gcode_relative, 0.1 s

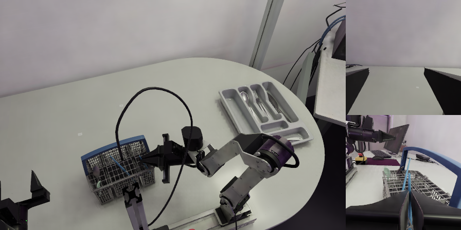R 225 -59 158, 35 91 -21, 93 -32 16, 3. L 238 292 232, 100 0 1, 0 -100 3, 89. Camera -213 -5 867, 62 -23 -75, -34 -94 0

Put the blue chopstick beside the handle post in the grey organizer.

T1 G91 G1 X1.1 Y-2.9 Z4.8 A2.7 B0.6 C0.3 S0.0
